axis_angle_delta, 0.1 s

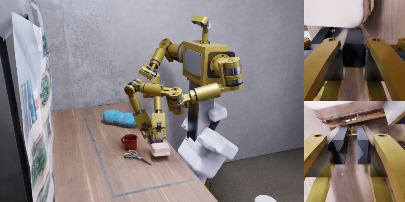R 359 239 25, 16 58 -80, 94 -34 -6, 10. L 408 230 66, -34 6 -94, 92 -15 -35, 0. Camera 936 1677 907, -32 -88 -34, -94 34 0

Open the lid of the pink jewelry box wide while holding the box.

right position: 0.2 -0.5 -0.4; rotation: -0.73 0.00 -0.68 0.6; gripper: 0.0
left position: 0.1 0.1 1.0; rotation: 0.51 -0.70 0.50 0.4
